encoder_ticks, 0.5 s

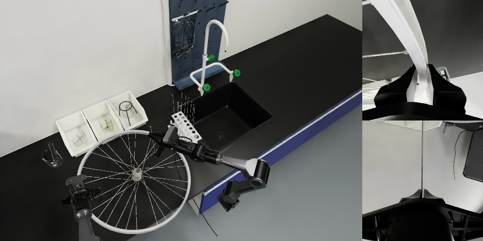R joints 33 71 -54 0 -11 -1, 335 -84 363, 84 54 3, -54 84 -5, 3. L joints -5 87 -58 15 35 -6, 378 304 134, 61 7 -79, 13 97 19, 14. Camera -236 142 1235, 51 -34 -79, -56 -83 0
2426,2858,1428,2044,1922,2036,3,1989,3040,1389,2221,2451,1979,14

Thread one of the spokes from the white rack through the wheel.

2547,2946,1355,2070,1880,1998,0,1989,3040,1389,2221,2451,1978,9
